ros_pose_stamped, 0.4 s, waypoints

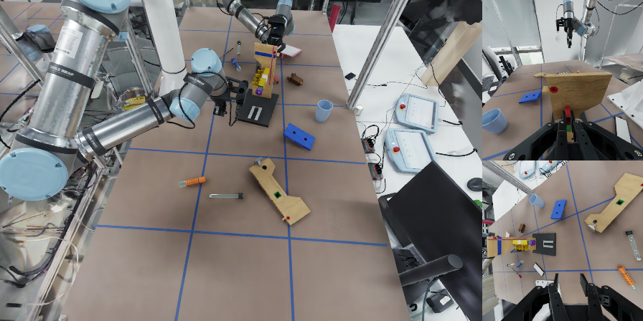R 316 -418 344, 10 44 -89, -20 -87 -45, 49. L 500 62 252, -21 -84 -49, -97 26 -2, 11. Camera 414 -1141 1008, -3 58 -82, 100 6 0
right_pose: {position: {x: 0.3160, y: -0.4176, z: 0.3438}, orientation: {x: -0.967, y: 0.108, z: -0.024, w: 0.231}}
right_gripper: {position: 0.0488}
left_pose: {position: {x: 0.4996, y: 0.0618, z: 0.2522}, orientation: {x: 0.522, y: -0.688, z: 0.315, w: 0.394}}
left_gripper: {position: 0.0111}

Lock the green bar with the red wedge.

right_pose: {position: {x: 0.3159, y: -0.4174, z: 0.3440}, orientation: {x: -0.967, y: 0.108, z: -0.024, w: 0.231}}
right_gripper: {position: 0.0484}
left_pose: {position: {x: 0.4994, y: 0.0607, z: 0.2413}, orientation: {x: 0.524, y: -0.686, z: 0.312, w: 0.396}}
left_gripper: {position: 0.0003}
